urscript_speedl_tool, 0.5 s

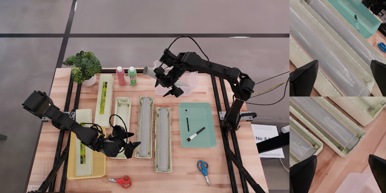R 85 846 439, -48 84 -25, -62 -12 78, 63. L -46 902 198, 82 50 27, 52 -47 -72, 64. Camera 1025, 0 90 43, 100 0 0

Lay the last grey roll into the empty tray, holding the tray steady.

speedl(in_tool([-0.154, 0.060, -0.106, -0.24, 0.20, 0.94]), a=5) # right
rq_move(53) # right
speedl(in_tool([0.079, -0.018, -0.013, 0.26, 0.36, -1.01]), a=5) # left
rq_move(52) # left
